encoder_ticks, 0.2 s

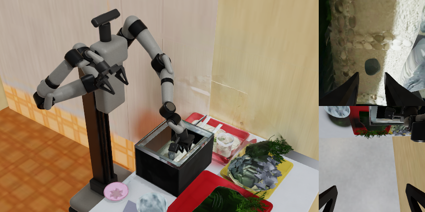R joints 34 72 114 -140 25 -67 -91, 281 -247 508, 78 2 -63, -1 100 2, 89. L joints -55 -12 -74 -49 -5 56 -46, 520 -58 119, 20 7 -98, -98 -6 -20, 33. Camera 1196 -1263 1337, -47 68 -56, 82 57 0
2435,2866,3343,451,2331,1281,1015,89,1428,1910,1201,1487,1997,2683,1527,33

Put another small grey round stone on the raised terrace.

2435,2866,3343,451,2331,1281,1015,89,1376,1988,1201,1384,2059,2721,1517,33
